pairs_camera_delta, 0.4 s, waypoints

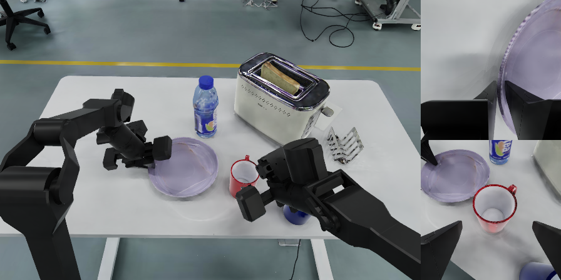R 115 96 621, -37 -4 93, 86 -40 33, 86. L -169 73 756, 31 53 79, 95 -19 -24, 8. Camera 669, 2 -62 -78

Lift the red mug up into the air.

R: position x=-17 y=-1 z=+43 rotation rx=+0.3 ry=-2.0 rz=-2.6 grip=+1 | L: position x=-74 y=+0 z=-3 rotation rx=+0.1 ry=-0.4 rz=+0.6 grip=-6
